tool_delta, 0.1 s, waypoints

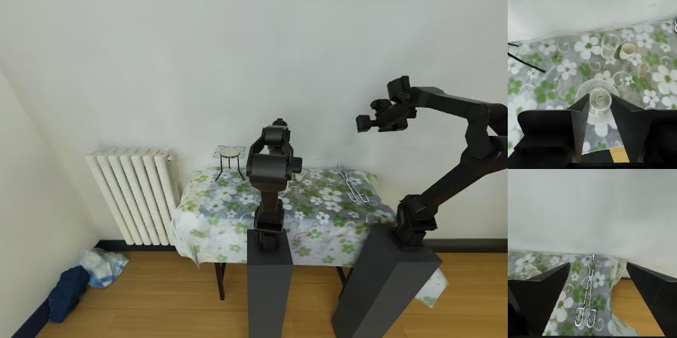R 500 243 776, -2 67 74, 100 -1 3, 86. L 99 392 676, 11 84 52, 98 0 -21, 24. Camera 520, 0 49 87, 100 0 0

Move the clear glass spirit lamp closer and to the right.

R500500500500500500501 L462548485486500523476
